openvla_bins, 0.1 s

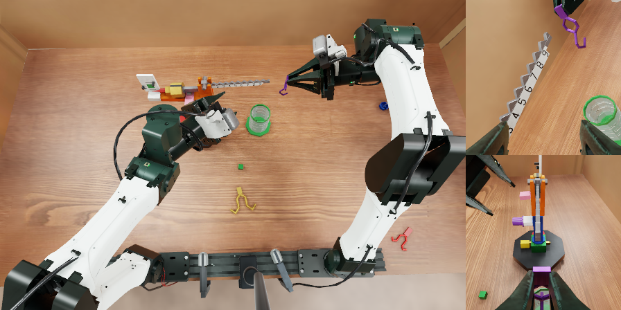R 141 -179 604, -95 5 31, 6 -94 33, 11. L -16 -116 599, 67 -60 44, 49 80 35, 51. Camera 785, -1 -32 -95

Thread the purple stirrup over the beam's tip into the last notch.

128 128 128 128 128 127 0 128 128 128 128 128 128 138
